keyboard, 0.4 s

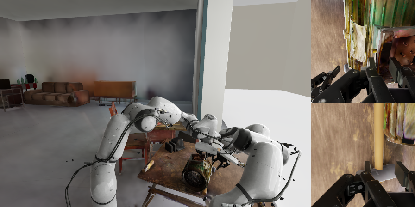R 461 748 1121, -45 88 16, -79 -48 38, 45. L 334 612 1022, 1 95 30, -91 -12 40, 29. Camera 840, 0 22 98, 100 0 0

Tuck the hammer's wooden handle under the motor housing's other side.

R> d30 r38 s24 L> a3 r27 s8 z5
